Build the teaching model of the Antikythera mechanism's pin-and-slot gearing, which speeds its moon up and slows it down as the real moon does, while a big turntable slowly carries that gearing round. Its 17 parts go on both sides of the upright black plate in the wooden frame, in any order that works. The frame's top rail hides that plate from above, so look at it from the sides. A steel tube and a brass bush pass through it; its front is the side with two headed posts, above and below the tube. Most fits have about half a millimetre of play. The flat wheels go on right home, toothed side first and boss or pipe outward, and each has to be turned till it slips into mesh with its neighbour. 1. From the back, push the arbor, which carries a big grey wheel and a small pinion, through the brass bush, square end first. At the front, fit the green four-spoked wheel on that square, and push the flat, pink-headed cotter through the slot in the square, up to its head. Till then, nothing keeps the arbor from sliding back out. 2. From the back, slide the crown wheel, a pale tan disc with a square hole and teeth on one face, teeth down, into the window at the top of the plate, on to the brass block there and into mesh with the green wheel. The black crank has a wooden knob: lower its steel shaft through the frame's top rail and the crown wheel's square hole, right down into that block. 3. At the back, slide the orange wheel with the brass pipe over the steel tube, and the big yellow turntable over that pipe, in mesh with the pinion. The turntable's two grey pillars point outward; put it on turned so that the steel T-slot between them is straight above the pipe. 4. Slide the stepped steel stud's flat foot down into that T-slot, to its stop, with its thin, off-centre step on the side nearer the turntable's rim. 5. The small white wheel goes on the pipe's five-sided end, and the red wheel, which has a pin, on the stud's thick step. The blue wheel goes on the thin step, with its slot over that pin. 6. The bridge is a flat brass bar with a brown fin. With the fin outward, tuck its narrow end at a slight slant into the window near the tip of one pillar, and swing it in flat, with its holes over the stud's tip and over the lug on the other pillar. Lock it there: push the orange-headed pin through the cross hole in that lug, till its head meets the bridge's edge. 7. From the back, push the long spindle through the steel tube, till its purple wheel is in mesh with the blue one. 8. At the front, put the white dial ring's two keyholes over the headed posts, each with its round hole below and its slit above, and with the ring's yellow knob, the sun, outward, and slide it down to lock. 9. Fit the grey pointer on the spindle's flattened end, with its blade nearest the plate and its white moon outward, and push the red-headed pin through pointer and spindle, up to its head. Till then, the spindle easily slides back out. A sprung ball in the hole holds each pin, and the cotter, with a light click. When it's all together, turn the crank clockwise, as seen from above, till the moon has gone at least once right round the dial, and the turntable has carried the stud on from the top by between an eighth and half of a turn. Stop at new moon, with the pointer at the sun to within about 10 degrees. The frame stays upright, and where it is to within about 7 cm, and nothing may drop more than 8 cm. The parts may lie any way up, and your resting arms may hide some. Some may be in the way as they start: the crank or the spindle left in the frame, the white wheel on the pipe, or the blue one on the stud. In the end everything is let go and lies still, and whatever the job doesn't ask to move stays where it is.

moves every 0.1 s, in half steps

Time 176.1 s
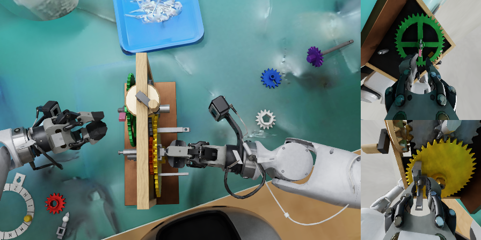C580 R496696269401499512499600499025e622655238 L461702287591522534492428569018e413644201

R552500497
R571512504504498486500
R574518511507498475500
R557512513508498479500
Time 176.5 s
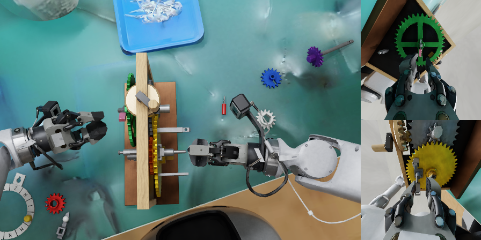C580 R508698271401508511508600501025e630648239 L461702287591522534492428569018e413644201

R548514513509496475500
R547520517509494465500
R550516523512496462520
R549514525514496462520
